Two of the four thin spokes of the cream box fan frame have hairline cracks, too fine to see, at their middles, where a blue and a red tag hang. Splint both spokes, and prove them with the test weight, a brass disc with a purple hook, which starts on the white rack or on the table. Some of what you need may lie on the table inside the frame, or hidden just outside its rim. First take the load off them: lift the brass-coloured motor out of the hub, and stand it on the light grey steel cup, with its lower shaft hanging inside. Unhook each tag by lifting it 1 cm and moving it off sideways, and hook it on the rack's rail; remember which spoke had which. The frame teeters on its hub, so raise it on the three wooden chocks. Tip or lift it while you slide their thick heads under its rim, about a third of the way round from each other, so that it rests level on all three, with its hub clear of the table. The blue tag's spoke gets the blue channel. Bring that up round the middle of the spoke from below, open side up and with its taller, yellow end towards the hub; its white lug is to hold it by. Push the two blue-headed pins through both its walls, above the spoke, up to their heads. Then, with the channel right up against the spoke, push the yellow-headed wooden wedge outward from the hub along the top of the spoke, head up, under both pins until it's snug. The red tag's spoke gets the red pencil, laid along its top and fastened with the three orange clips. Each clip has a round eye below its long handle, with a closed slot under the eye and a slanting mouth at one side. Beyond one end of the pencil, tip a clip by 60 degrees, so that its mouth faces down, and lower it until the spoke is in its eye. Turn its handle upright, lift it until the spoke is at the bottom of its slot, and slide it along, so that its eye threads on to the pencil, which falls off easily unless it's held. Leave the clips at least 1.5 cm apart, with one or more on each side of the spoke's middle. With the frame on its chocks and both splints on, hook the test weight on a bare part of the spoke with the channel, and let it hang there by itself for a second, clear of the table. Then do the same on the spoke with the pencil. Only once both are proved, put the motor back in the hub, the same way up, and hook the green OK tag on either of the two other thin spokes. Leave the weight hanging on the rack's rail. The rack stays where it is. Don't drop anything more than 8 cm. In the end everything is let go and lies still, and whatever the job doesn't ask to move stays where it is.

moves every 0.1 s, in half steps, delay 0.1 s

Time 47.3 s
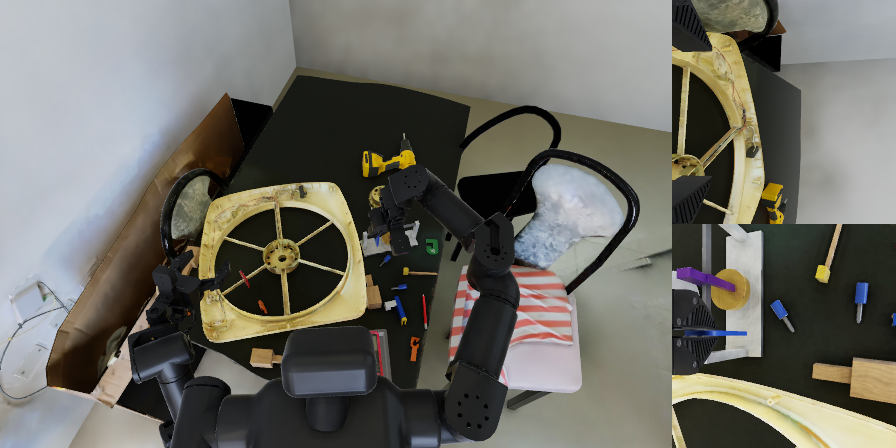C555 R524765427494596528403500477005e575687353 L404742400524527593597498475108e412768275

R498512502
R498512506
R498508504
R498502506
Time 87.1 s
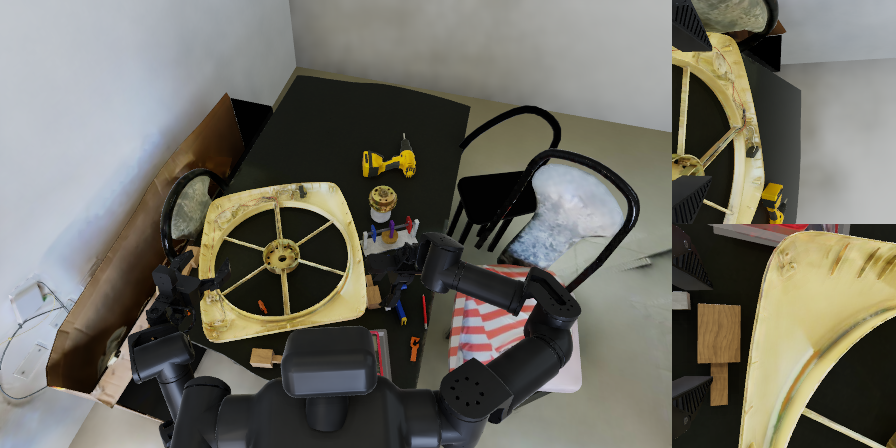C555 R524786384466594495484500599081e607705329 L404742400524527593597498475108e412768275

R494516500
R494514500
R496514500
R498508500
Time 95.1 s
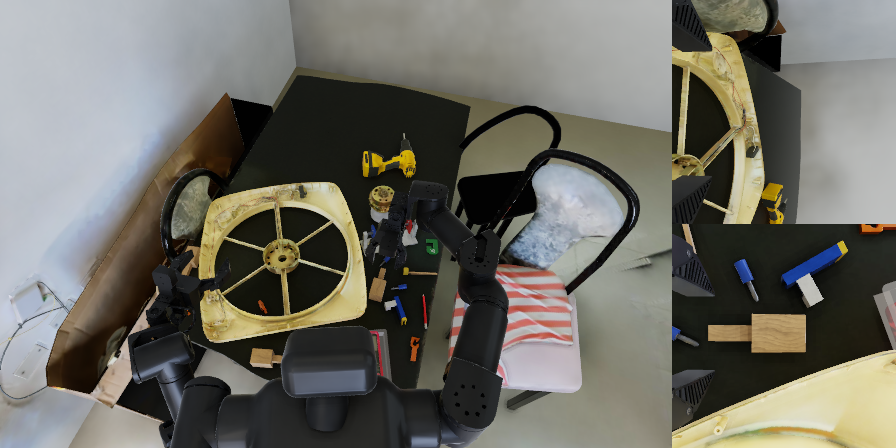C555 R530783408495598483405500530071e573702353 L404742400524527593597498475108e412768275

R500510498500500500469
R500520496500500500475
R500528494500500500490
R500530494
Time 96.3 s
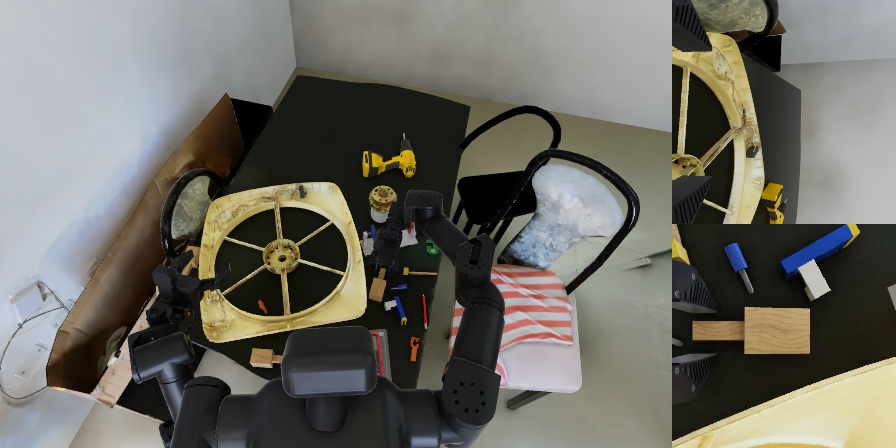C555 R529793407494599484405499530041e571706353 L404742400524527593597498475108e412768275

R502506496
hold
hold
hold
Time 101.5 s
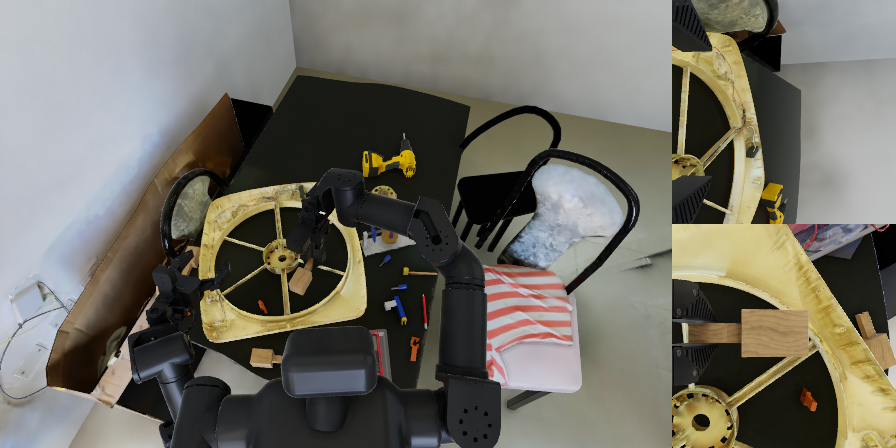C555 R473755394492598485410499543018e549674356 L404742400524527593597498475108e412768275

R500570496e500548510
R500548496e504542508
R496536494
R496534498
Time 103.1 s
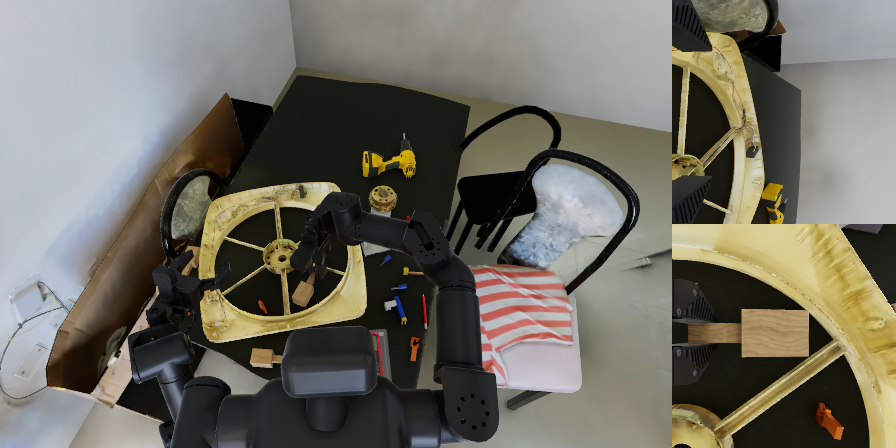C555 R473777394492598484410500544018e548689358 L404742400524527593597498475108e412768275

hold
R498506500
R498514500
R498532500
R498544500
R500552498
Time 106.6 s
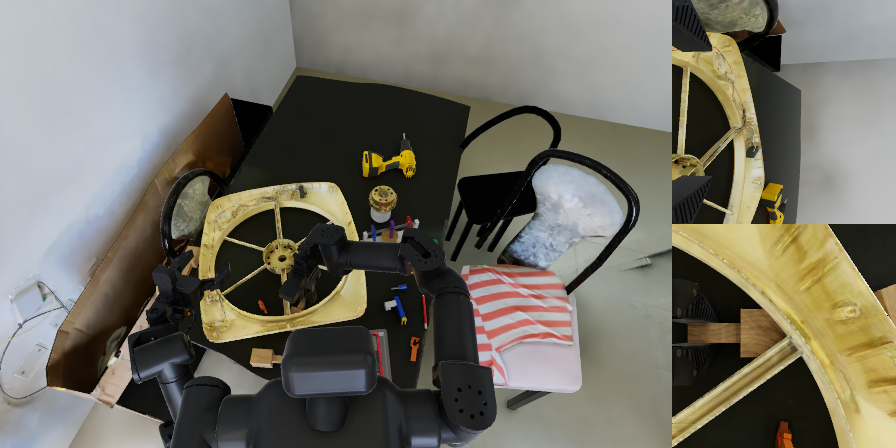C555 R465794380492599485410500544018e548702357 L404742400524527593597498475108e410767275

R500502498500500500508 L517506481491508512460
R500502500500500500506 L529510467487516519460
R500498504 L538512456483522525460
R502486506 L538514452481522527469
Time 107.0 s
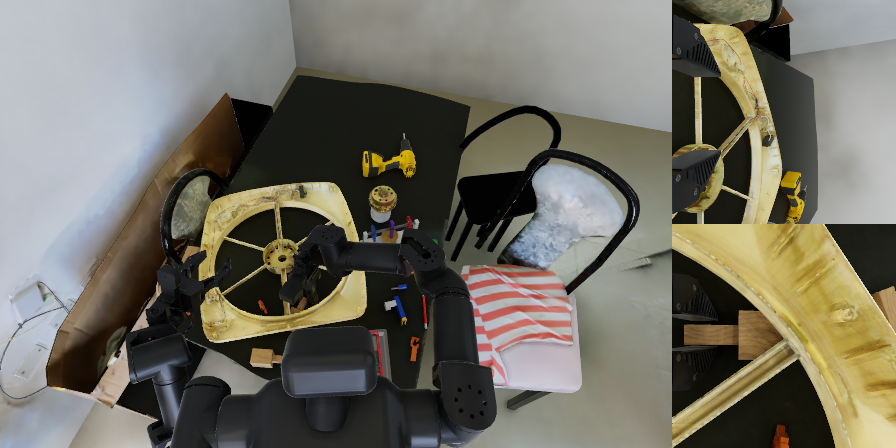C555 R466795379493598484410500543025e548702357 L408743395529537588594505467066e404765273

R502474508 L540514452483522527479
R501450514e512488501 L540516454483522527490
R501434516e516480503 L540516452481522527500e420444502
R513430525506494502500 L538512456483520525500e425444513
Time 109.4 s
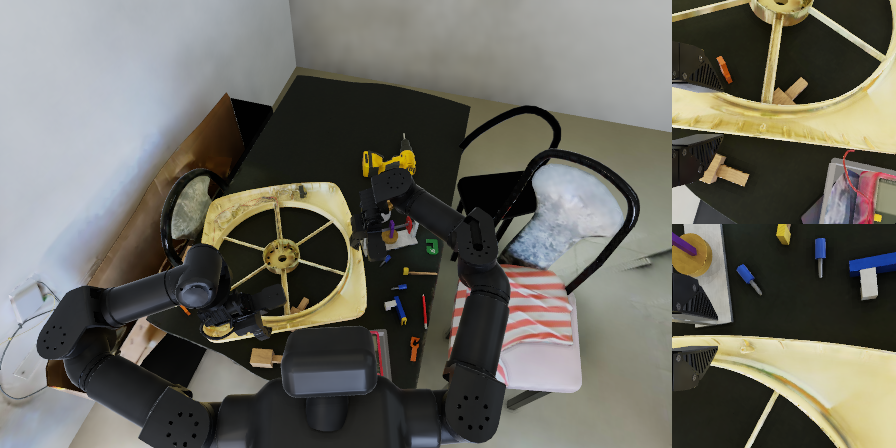C555 R513767417498599517401500487025e569686355 L445757349508596525527522406041e370687320

R494494502 L532522459481520529500
R496494504 L530530459481520529500e601430573
R496494504 L530536461483520529500e609438565
R496492504 L524546465485520525500
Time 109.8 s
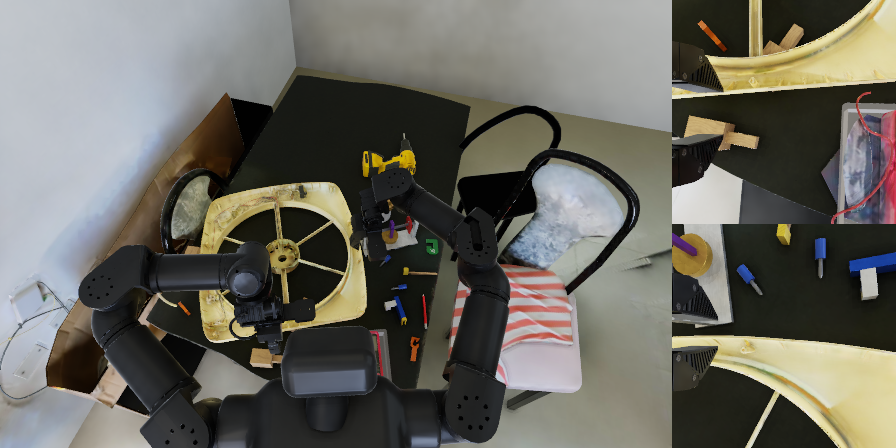C555 R513767417498599517401500487025e569686355 L453763339489599510506511401041e391675337

R496492502 L519556471485518521500
R496494502 L515550475487512517500e582498536
R496494502 L509544484491508512500e557494521
R496494504 L500538498498504506500
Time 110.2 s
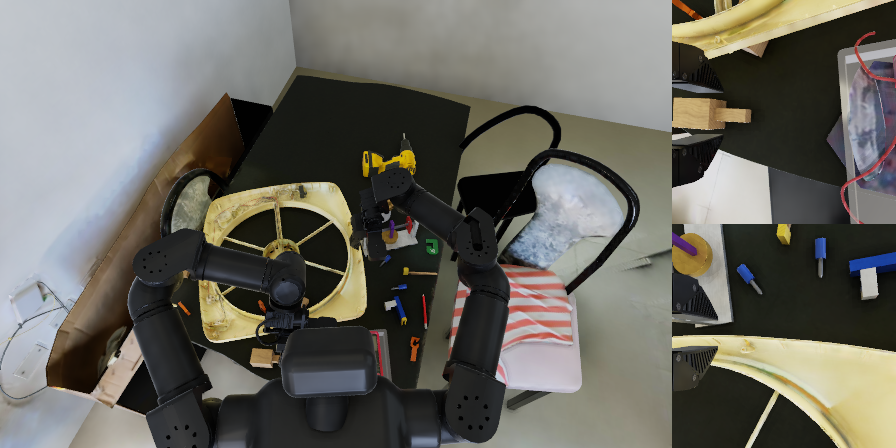C555 R512767417498599517401500487025e569686355 L456772335479598504496503400041e406673346

R496494504 L498536498498502504500
R496492504 L500530496
R496492504 L500524498498502504500e522490503
R496494504 L500518498e522480501
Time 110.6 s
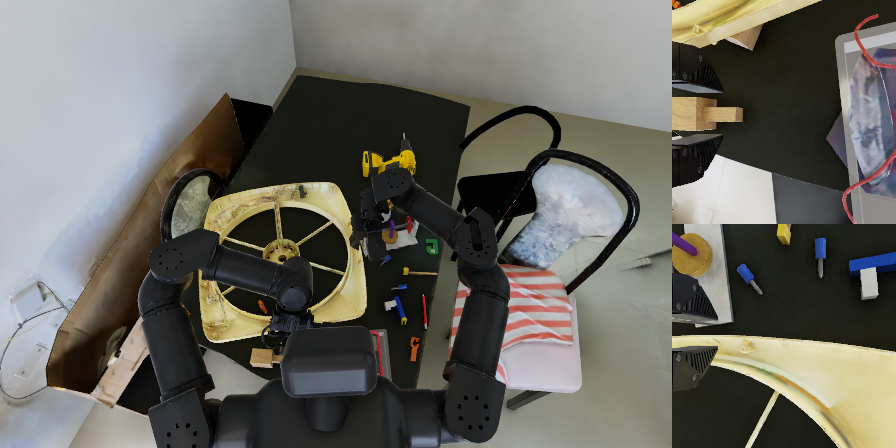C555 R512767417498599517401500487025e569686355 L456779334476597502494501400041e411675348

R496494504 L498512500
R496494502 L498514500498502502500
R496494502 L500516500
R498494502 L500516498e516490501
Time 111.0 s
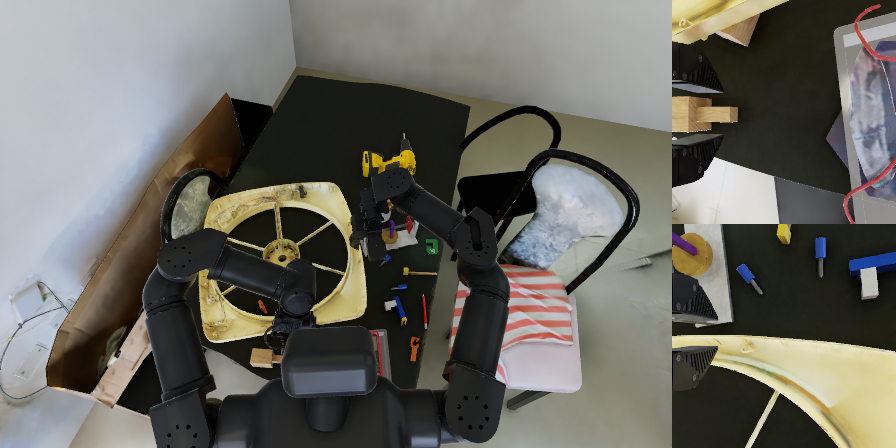C555 R512767417498599517401500487025e569686355 L456782334475597502492500400041e414673348

R498494504 L500510498e516478497
R498494504 L496500500
R498492504
R498492504
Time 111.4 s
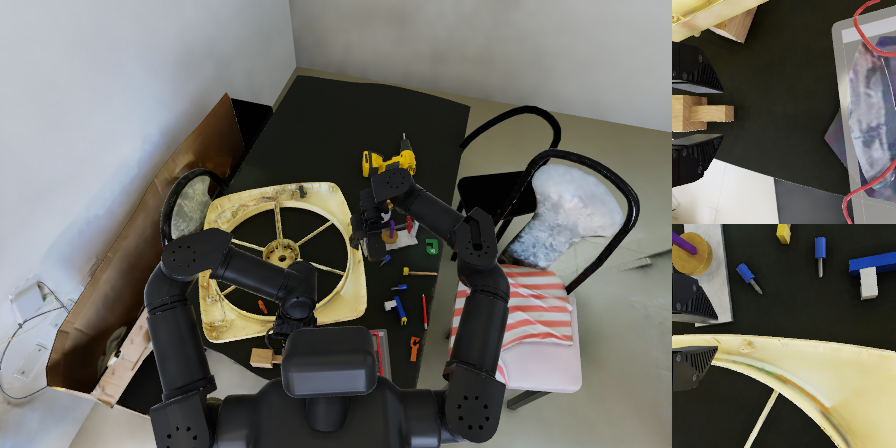C555 R512767417498599517401500487025e569686355 L456783334475597502493500400041e415672348

R498494504
R498494504
R498494504
R498494504
R498494504
R498494504
R498496502
hold
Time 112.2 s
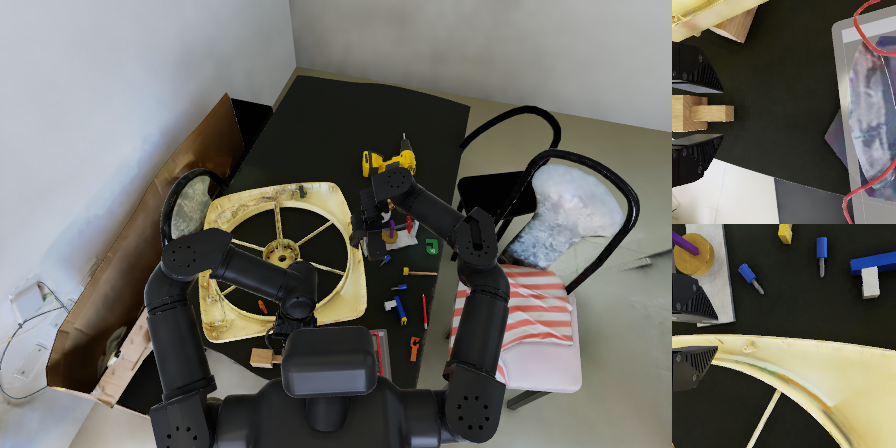C555 R512766417498599517401500487025e569686355 L456783334475597502492500400041e416672348

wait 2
L496510500500500502500
L490520502
L488528501
L490526502
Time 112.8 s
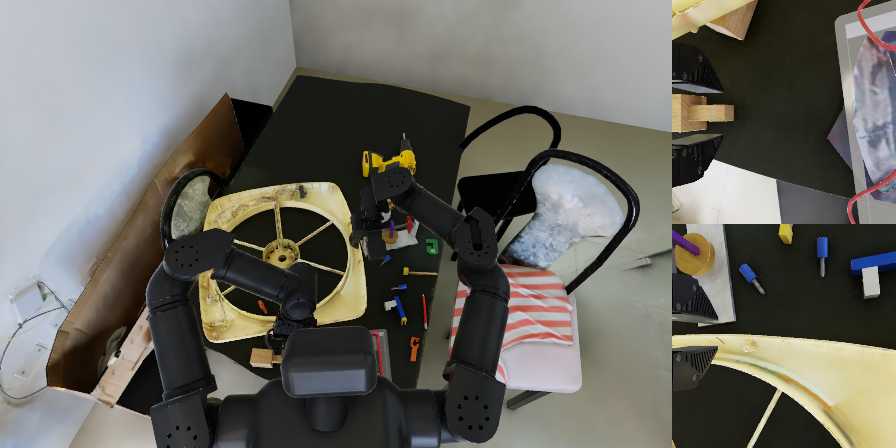C555 R512766417498599517401500487025e569686355 L455786334474596502492500400041e416673349

L492522500500500502500e508506502
L494516500e510498502
L494512502
L496514502
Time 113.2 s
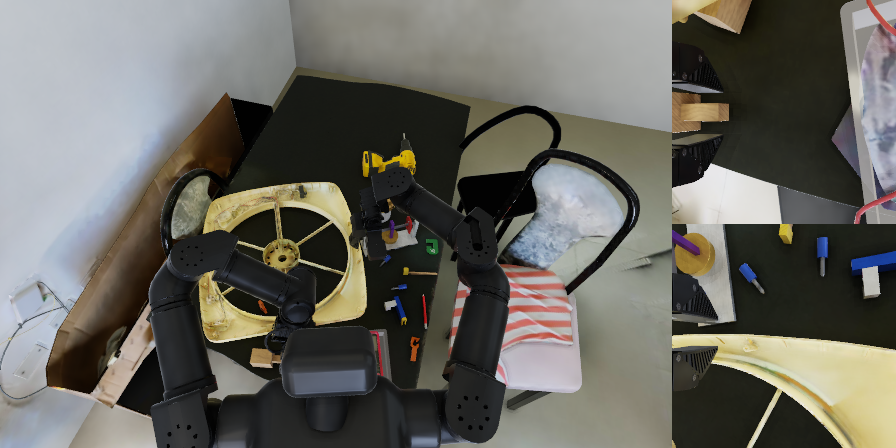C555 R512766417498599517401500487025e569686355 L453789334473596502492500400041e416675349

L496516502
L496516502
L496512500
L498506500
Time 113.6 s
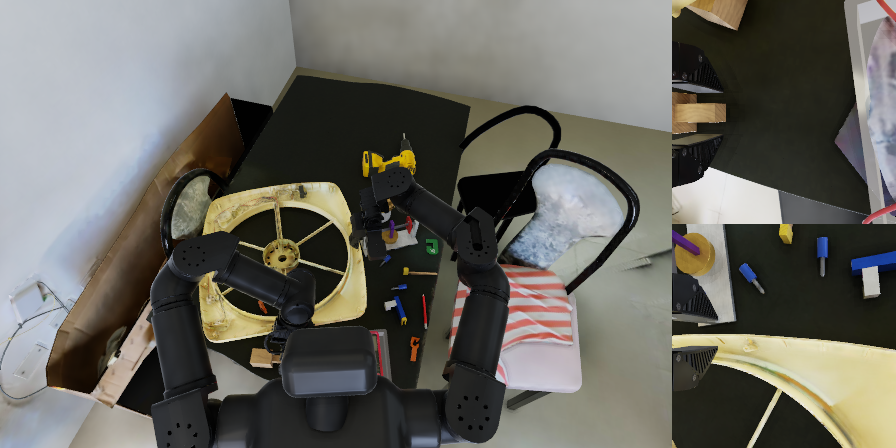C555 R512766417498599517401500487025e569686355 L453792334473596502492500400041e416676350

hold
hold
hold
L500502502500500500460
L500502502500500500460
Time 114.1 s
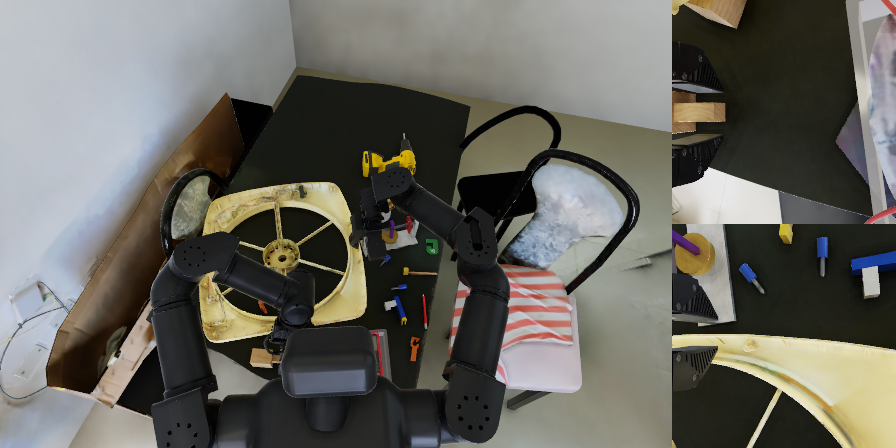C555 R512766417498599517401500487025e569686355 L453792334473596502492500400036e416677350

L500500502500498500470
L500500500500498500484
L500500500500500500483
L500500502500500500483
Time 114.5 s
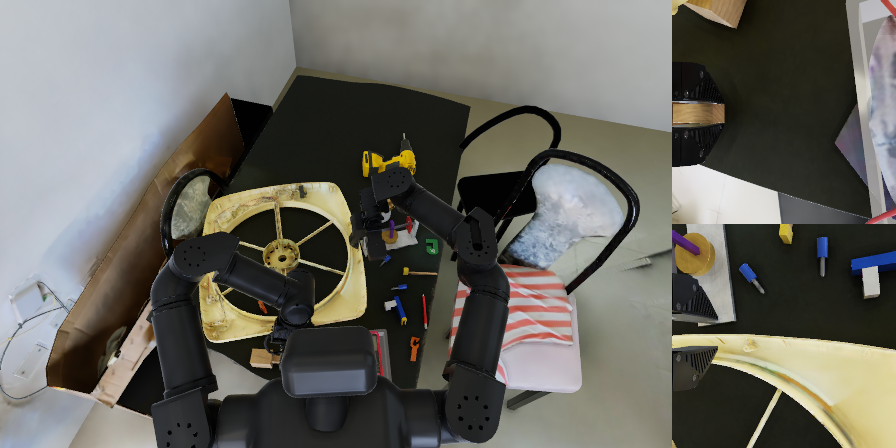C555 R512766417498599517401500487025e569686355 L453793334473596502492500400018e416677350

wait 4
L500486502
L500472500
L522444501502500498490
L540424502504500496490
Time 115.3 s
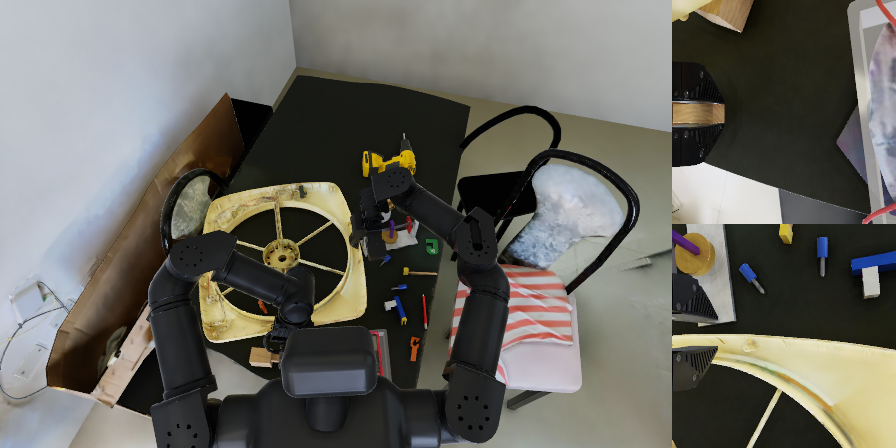C555 R512766417498599517401500487025e569686355 L454787334473596501494499400018e417672348

L562414509506502494490
L570414507506500494490
L576414509508500494490
L576414511508500494490
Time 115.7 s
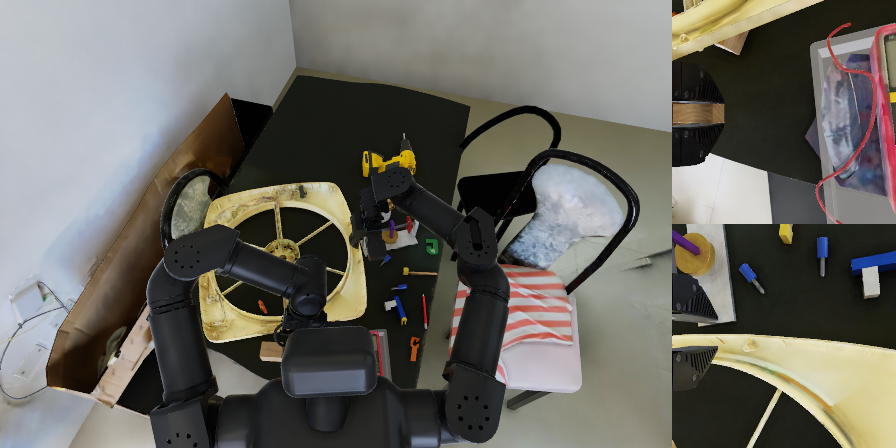C555 R512766417498599517401500487025e569686355 L467770334476597504494503400018e423660344

L573414513508500492490
L573412515510500492490
L561414531515498487490
L550418548519498481490
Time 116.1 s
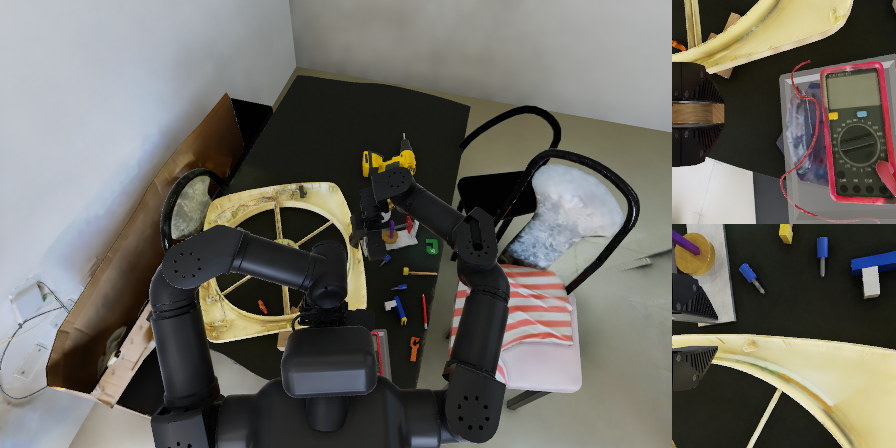C555 R512766417498599517401500487025e569686355 L481753338483598511495510401018e427650338

L511448561521500481490
L481478561519502483490e423500487
L468496555515502485490e416510490
L466500553515506487490
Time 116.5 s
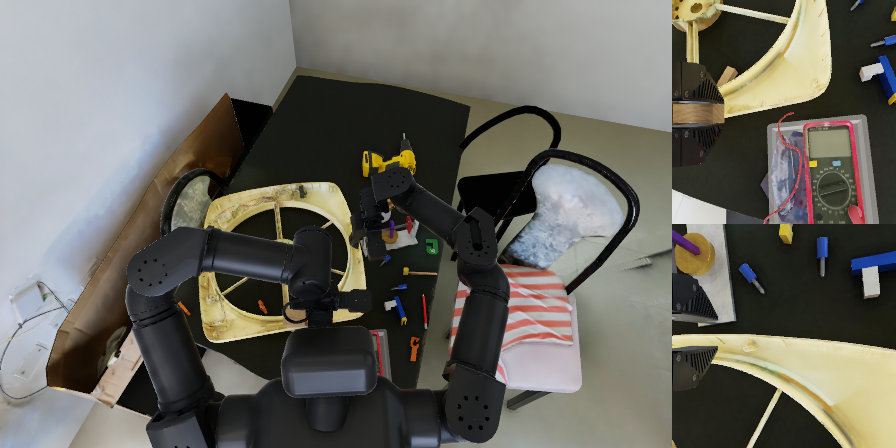C555 R512766417498599517401500487025e569686355 L481746350494597524497524403018e417648335

L464502554515510487490
L464502552513512487490
L479502525506508492490e449514486
L481504523506512494490e455508480
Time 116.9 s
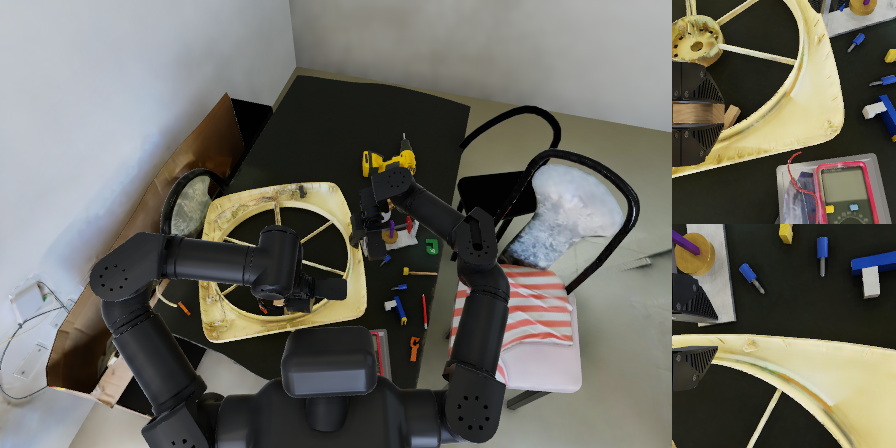C555 R512766417498599517401500487025e569686355 L474745362505594534494534406018e400657335

L468502549512518497490
L460506554510518494490
L479508523504512498490
L477510521500514502490
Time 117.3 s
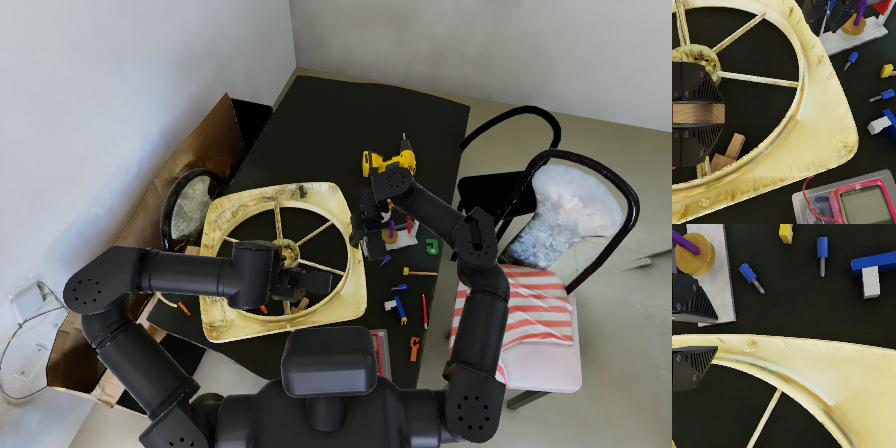C555 R512766417498599517401500487025e569686355 L467746372512591540485542411018e387662329

L472506547504524504490e459506466
L460508550504522504490
L458510546502522510490
L458506554499526514490
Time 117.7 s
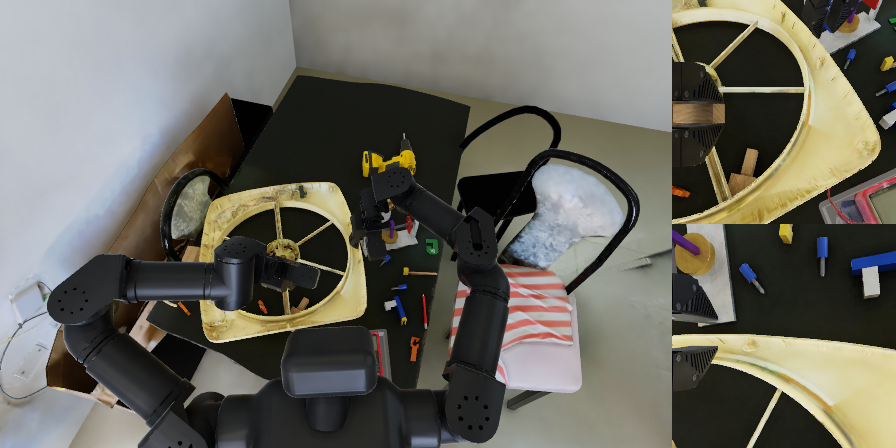C555 R512766417498599517401500487025e569686355 L462746383516590541466544417018e381663324

L468504543500518510490
L466504545497516512490
L466502553495526518490
L472500543497516512490
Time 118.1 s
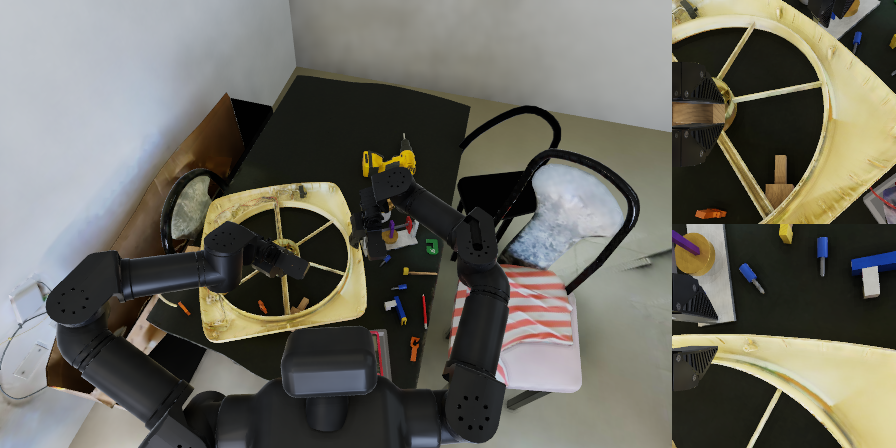C555 R512766417498599517401500487025e569686355 L456747392514592536448538424018e381663324

L472500543495514514490e513506519
L470500549493524522490e527504531
L457508556491524526490
L450516554491522526490
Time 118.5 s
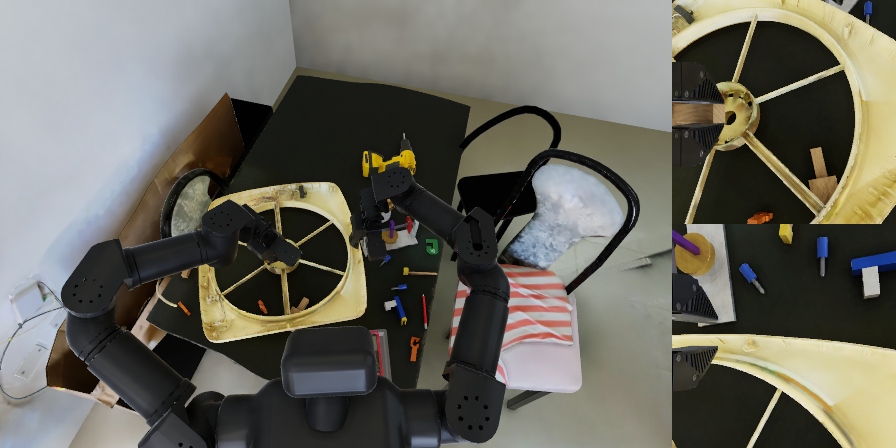C555 R512766417498599517401500487025e569686355 L449747402506595531432526432018e384663328

L466514535495512516490
L463522520495508512490
L451532514493512514490
L439542517493512514490e497530514
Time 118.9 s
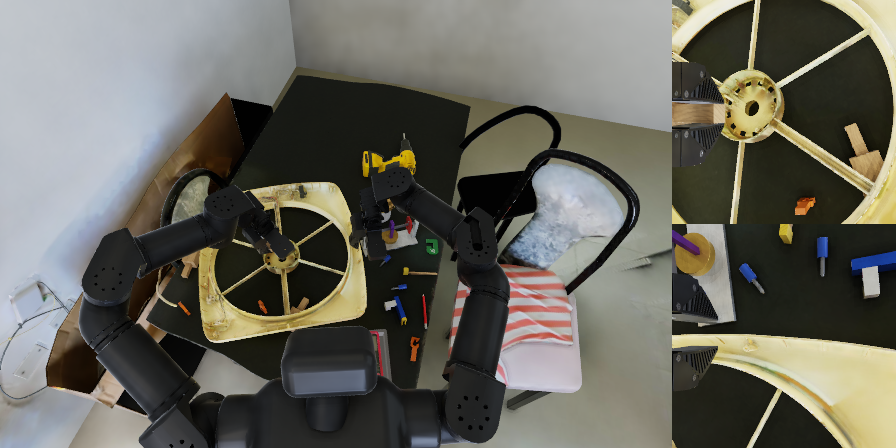C555 R512766417498599517401500487025e569686355 L440752407498596527423515438018e388665332

L444544510495510512490e490532508
L446546502496506508490
L446548500496506506490
L466530500
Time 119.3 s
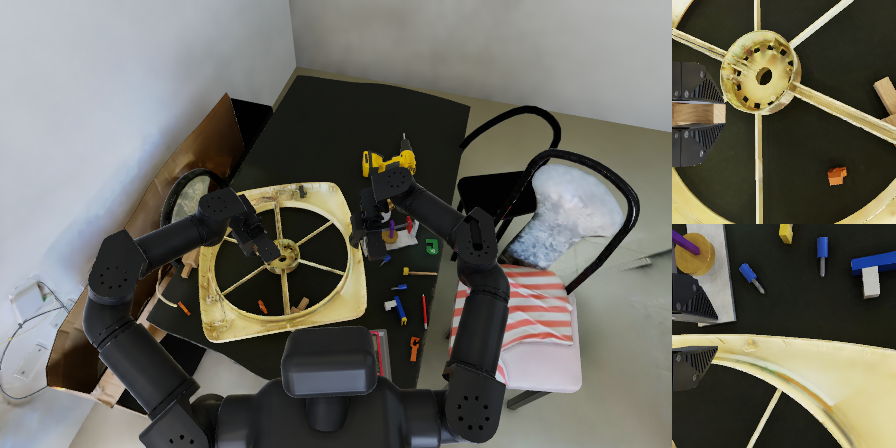C555 R512766417498599517401500487025e569686355 L428760409492597525418508443018e386670333

L466530496498502504490
L456538498498504506490
L448546496496504506490
L466530496
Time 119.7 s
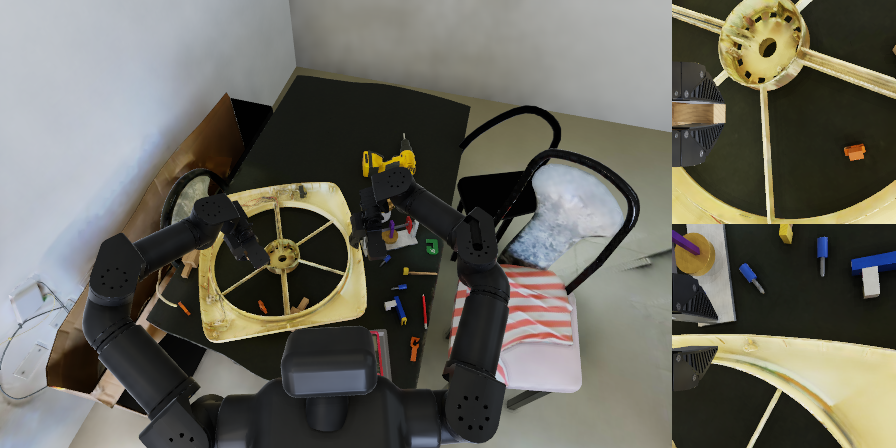C555 R512766417498599517401500487025e569686355 L421767409490597524417505445018e385673333

L474524497498502502490
L474524499
L474524497498502504490
L478518497
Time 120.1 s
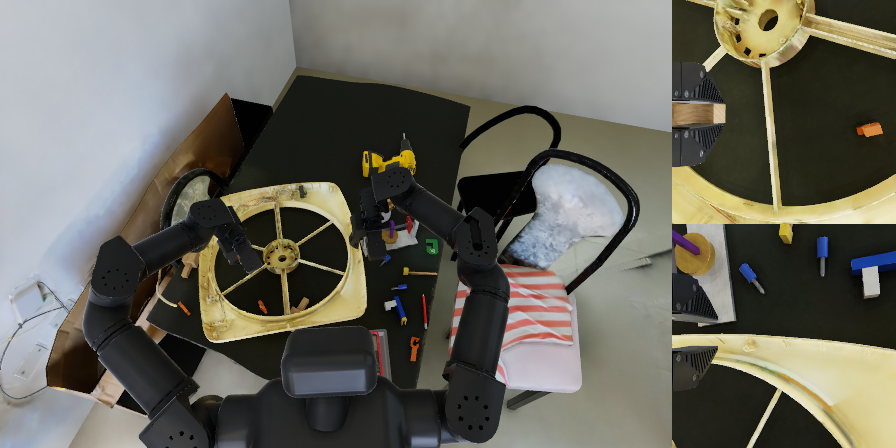C555 R512766417498599517401500487025e569686355 L415772409488597523416502446018e383675332

L486514499e492516498
L488512499e492516498
L492510498500500500490
L492508500
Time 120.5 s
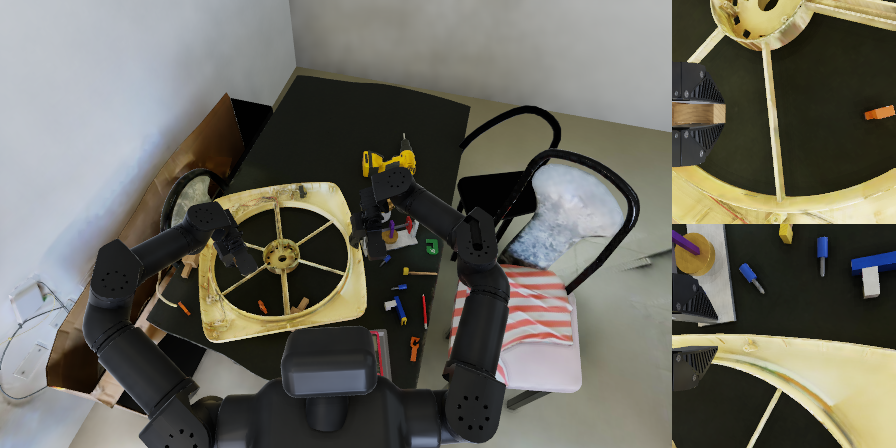C555 R512766417498599517401500487025e569686355 L411775408487597522416501446018e382677332

L492510500500502502490
L490510498
L496506498
hold
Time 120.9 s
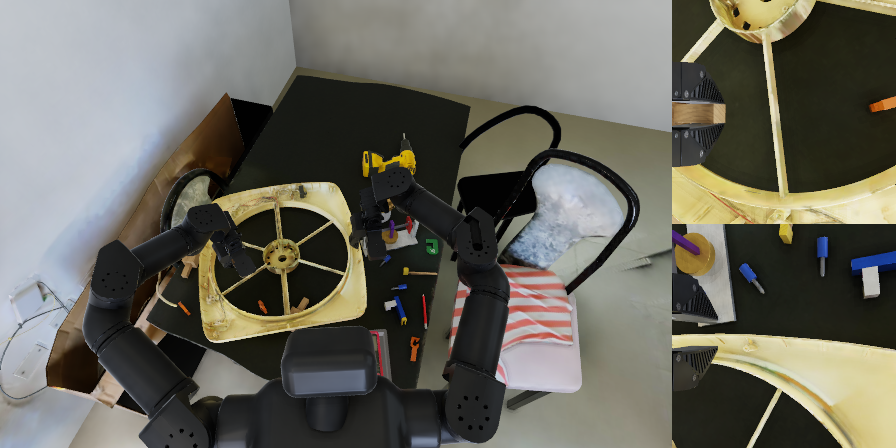C555 R512766417498599517401500487025e568686355 L409776408486596523415500447018e382678332

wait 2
R500506502500500500510
R498514504500500500510
R498528506500500500507
R500536506
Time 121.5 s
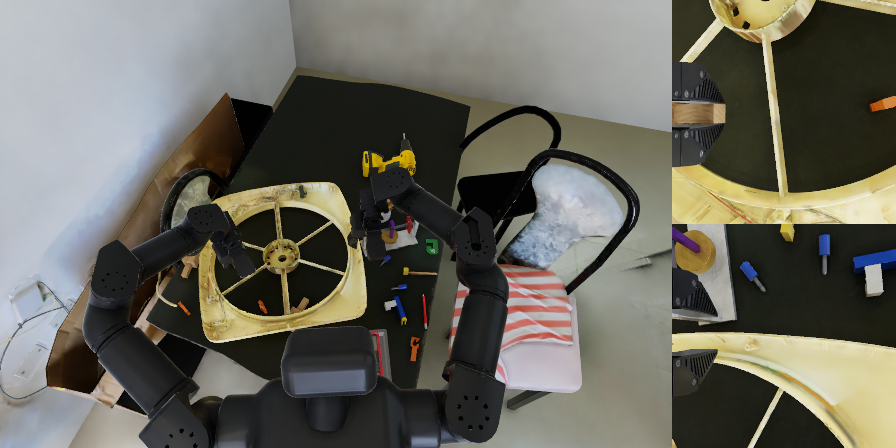C555 R511768418497598518401499487033e568687356 L409777408486596523415500447018e382678332

R500528502
R500522502
R500520504
R502522502
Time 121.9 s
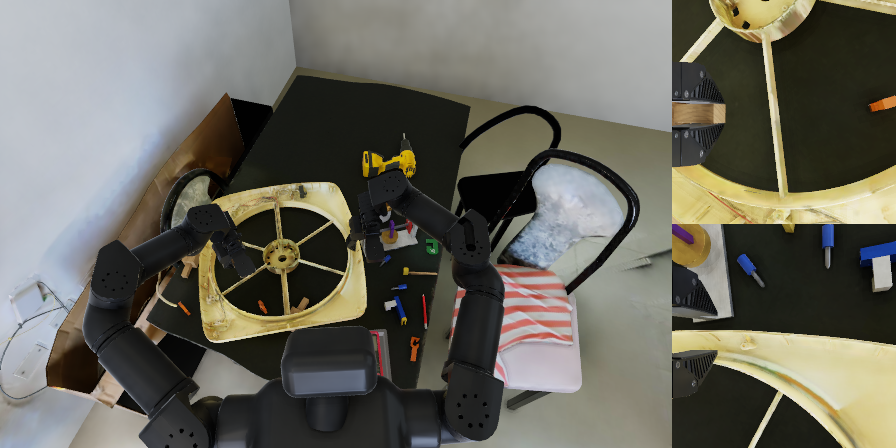C555 R511773419497598517401499486033e566689356 L409777408486596523415500447018e382678332

R504516500
R504514502
R502516504
R502518502
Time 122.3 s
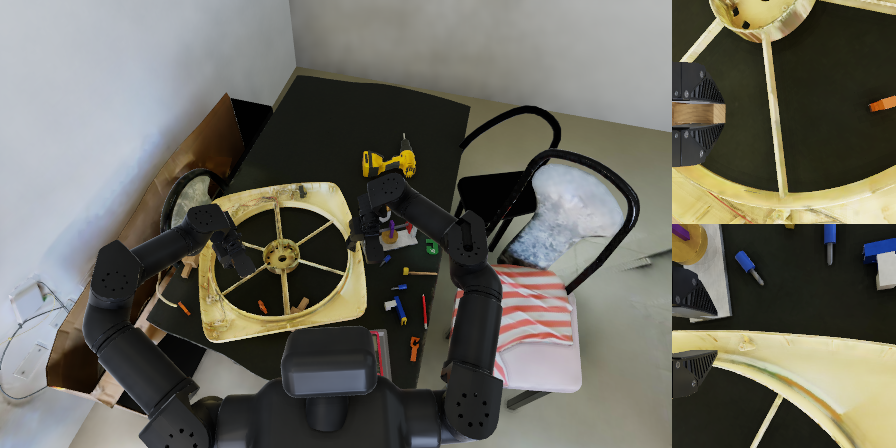C555 R511775420497598517401499487033e565690356 L409777408486596523415500447018e382678332

R502518500
R504512500
R504508498
R504504500
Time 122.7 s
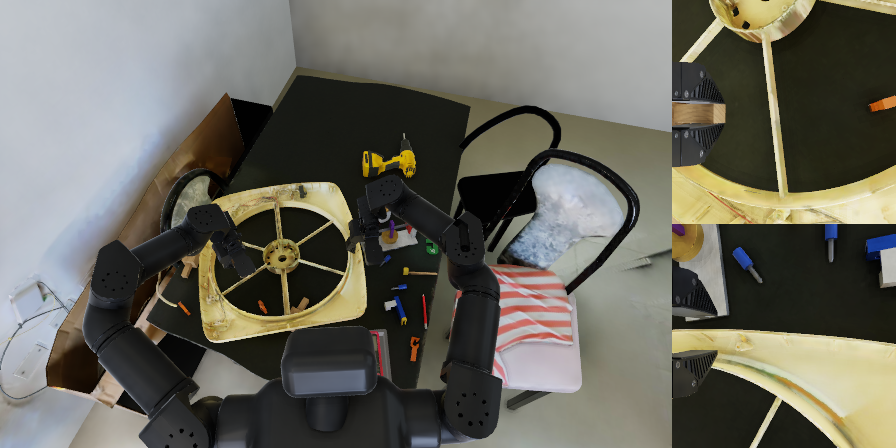C555 R511777420497598517401499486033e565691357 L409777408486596523415500447018e382678332

R502504500
R504504500
R504504500
R504504500
R504504498
R502504498
R502504498
R504502500
R504502500
R504504500
R504504500
R504504500
R504502500
R504502500
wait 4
R502502500502500500466
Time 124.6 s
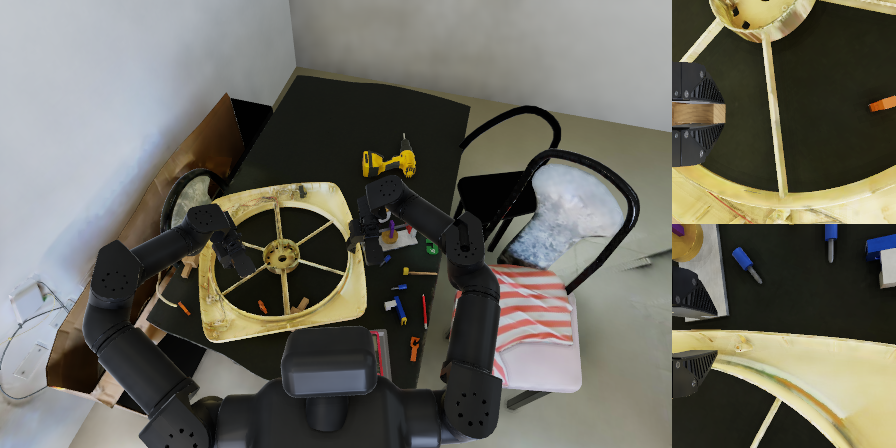C555 R511777420497598517401499486033e565691356 L409777408486596523415500447018e382678332

R502502500502500500466
R500500498500498500475
R500500500500500500493
R500500500500500500494
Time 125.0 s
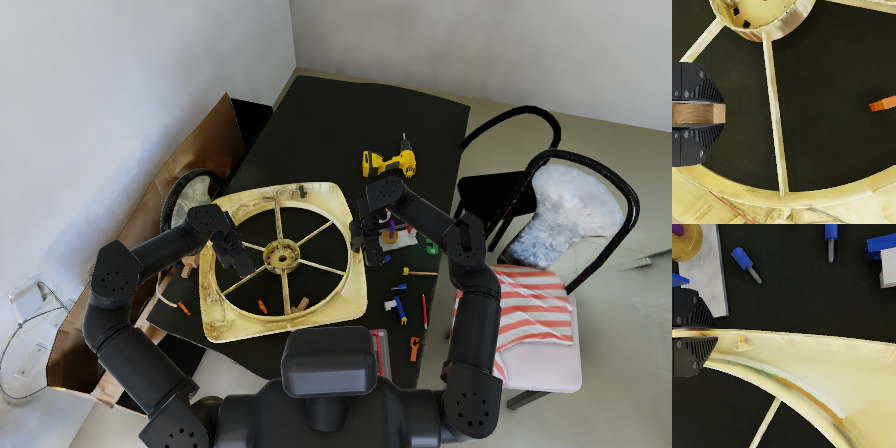C555 R511778420497598518401499486007e565691356 L409777408486596523415500447018e382678332

R500500500500500500494
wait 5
R502502500 L500504500
R502504500 L500508500
R502508498500500504494 L500518502
R504512498502500506494 L502526504
R504514498 L502530502
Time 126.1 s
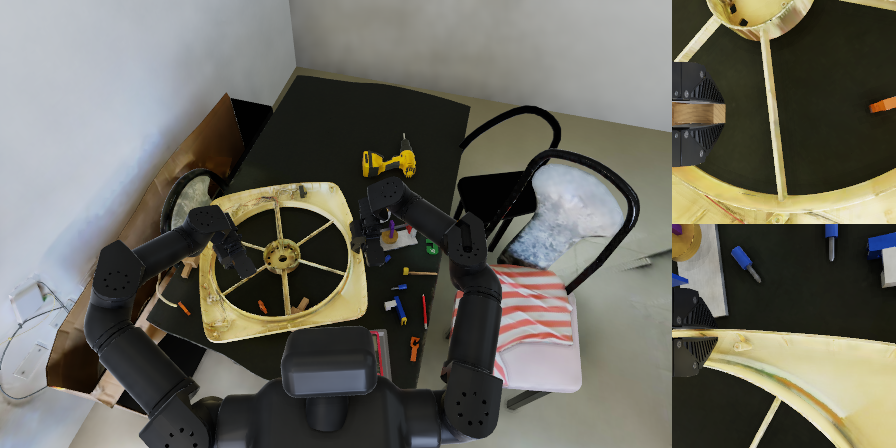C555 R511779420494598518401497486007e567692356 L410780408486596523415500447018e382679333

R504512498500500504494 L502528502
R504512498502500506494 L502528504
R504512496 L502526504
R502508496 L500516502
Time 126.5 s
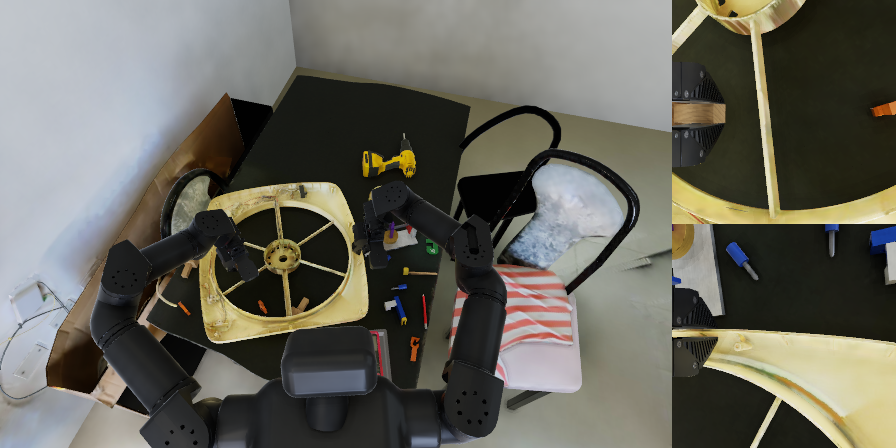C555 R512781420491598519401494487007e569693355 L410785409486597522415500447018e384681334

R502508498500498502494 L500512500
R504512498 L500514502
R504510496500500504494 L500514500
R502510496 L498514500
